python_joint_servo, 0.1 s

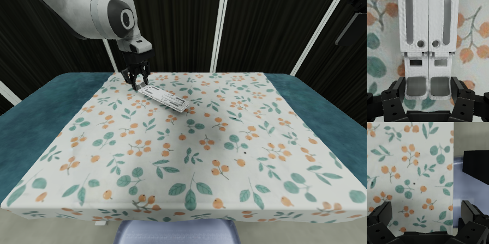R joints 1 -41 0 -153 1 112 45, 326 -245 308, -2 1 -100, -100 -1 2, 85. L joints 0 42 -3 -95 3 136 73, 684 214 48, 0 0 -100, -83 55 0, 54. Camera 137 -17 361, 70 4 -71, 5 -100 0
right.servo_j([0.015, -0.712, -0.001, -2.677, 0.010, 1.951, 0.782])
right.gripper.move(0.085)
left.servo_j([-0.008, 0.729, -0.052, -1.650, 0.058, 2.377, 1.278])
left.gripper.move(0.054)

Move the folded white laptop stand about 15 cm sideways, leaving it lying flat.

left.servo_j([0.040, 0.725, -0.052, -1.665, 0.049, 2.383, 1.329])
left.gripper.move(0.014)
